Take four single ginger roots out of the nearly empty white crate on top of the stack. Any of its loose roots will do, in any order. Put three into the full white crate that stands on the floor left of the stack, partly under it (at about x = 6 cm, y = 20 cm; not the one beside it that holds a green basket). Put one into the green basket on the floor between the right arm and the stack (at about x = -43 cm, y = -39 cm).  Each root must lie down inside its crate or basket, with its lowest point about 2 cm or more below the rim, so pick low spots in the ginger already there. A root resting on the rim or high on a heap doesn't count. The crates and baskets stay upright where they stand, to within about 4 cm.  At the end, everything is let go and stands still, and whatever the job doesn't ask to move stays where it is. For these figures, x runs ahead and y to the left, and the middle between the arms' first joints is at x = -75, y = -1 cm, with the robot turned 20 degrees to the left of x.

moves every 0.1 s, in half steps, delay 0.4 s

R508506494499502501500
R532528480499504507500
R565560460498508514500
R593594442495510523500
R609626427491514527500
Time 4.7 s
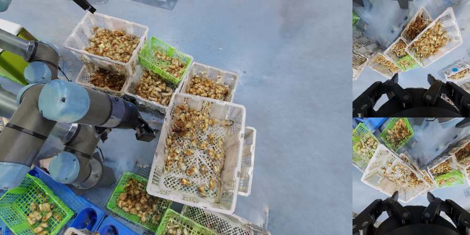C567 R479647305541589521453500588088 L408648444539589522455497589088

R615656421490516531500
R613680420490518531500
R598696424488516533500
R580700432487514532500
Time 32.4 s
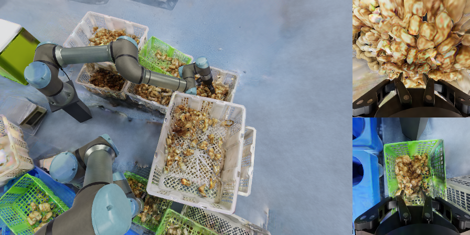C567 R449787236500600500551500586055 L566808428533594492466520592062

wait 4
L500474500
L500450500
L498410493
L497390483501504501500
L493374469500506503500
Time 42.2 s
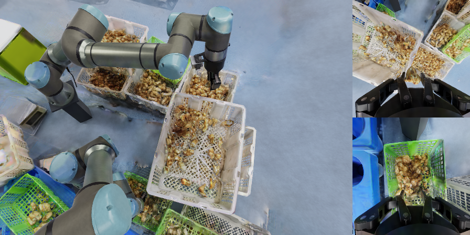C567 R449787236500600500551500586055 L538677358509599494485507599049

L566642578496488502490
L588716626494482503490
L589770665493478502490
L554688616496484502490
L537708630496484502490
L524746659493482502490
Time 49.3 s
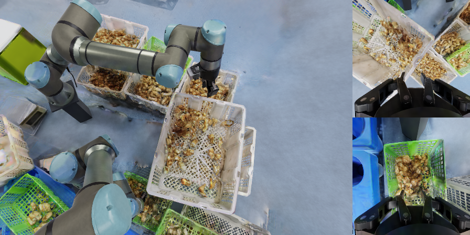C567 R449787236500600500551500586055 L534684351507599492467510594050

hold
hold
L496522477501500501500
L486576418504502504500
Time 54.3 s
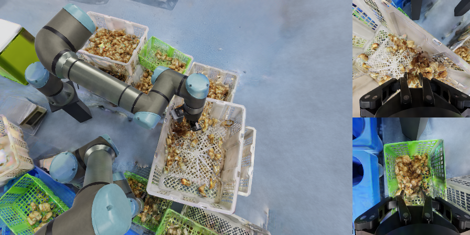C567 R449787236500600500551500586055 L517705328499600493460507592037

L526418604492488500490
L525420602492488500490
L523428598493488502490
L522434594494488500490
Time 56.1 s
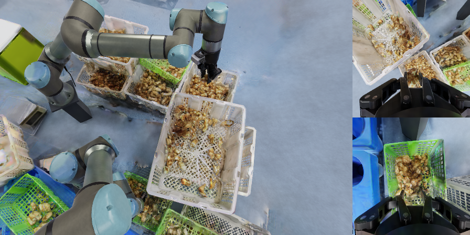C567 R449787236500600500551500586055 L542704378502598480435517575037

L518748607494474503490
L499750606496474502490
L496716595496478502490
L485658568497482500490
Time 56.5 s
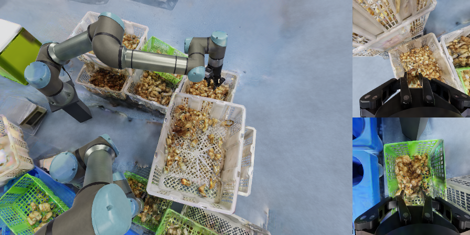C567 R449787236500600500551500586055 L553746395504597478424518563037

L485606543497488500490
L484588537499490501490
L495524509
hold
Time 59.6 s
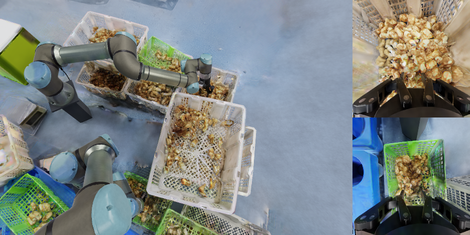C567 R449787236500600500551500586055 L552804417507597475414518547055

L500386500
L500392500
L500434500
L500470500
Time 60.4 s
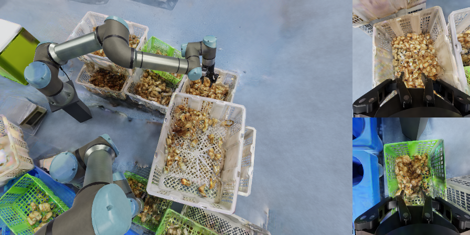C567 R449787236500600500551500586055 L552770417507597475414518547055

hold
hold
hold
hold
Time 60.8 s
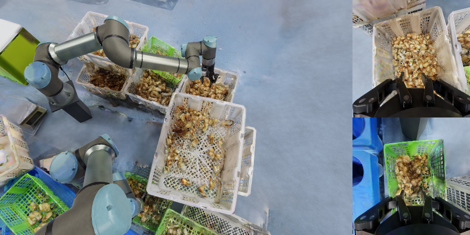C567 R449787236500600500551500586055 L552770417507597475414518547055

hold
hold
hold
hold
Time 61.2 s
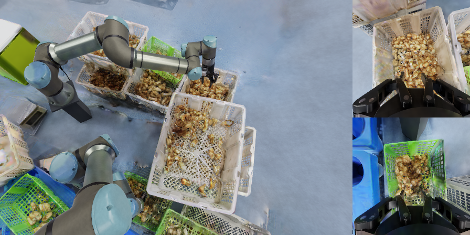C567 R449787236500600500551500586055 L552770417507597475414518547055

hold
hold
hold
hold
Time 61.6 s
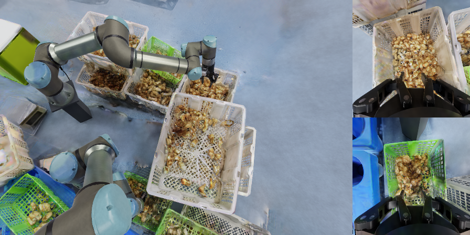C567 R449787236500600500551500586055 L552770417507597475414518547055

done
